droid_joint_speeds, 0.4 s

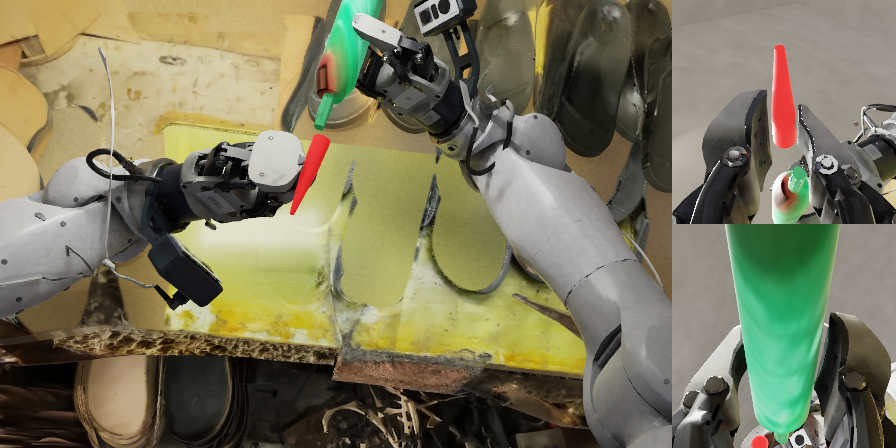R joints -26 -59 4 -43 108 -34 70, 590 -101 271, 30 82 49, 16 47 -87, 43. L joints 31 -70 1 -63 70 34 71, 431 -56 286, -8 -83 56, -24 -52 -82, 15. Camera 144 -15 870, 37 -11 -92, -3 -99 10

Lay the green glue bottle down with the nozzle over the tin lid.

[0.00, 0.00, 0.00, 0.00, 0.00, 0.00, 0.00, 1.00, 0.00, -0.01, 0.00, 0.03, -0.01, 0.00, 0.02, 1.00]
